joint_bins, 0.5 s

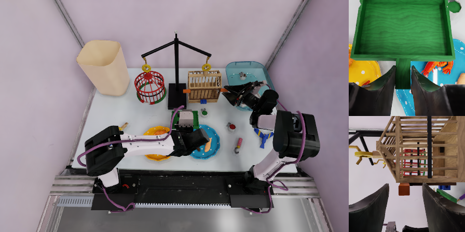R joints -10 100 39 60 -51 88, 407 -218 205, 75 66 1, 2 -1 -100, 45. L joints -70 102 63 -20 -52 -55, 242 -17 103, 85 -4 -52, -2 -100 3, 20. Camera -123 9 849, 51 3 -86, 1 -100 -3

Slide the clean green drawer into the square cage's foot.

128 128 128 128 128 128 137 118 177 207 84 126 110 0
